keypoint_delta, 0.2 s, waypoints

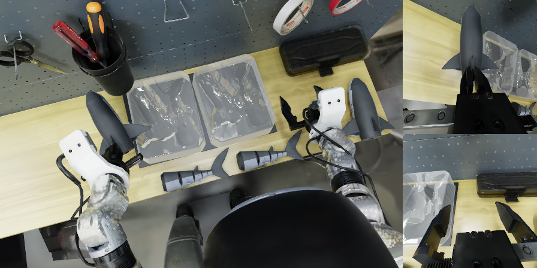R 230 764 257, -30 42 86, 95 4 31, 83. L -182 700 125, -15 74 66, 84 -26 48, 5. Camera 839, 0 98 21, 100 0 0

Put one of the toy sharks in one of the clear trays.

R500500500 L563486548491516478499511482
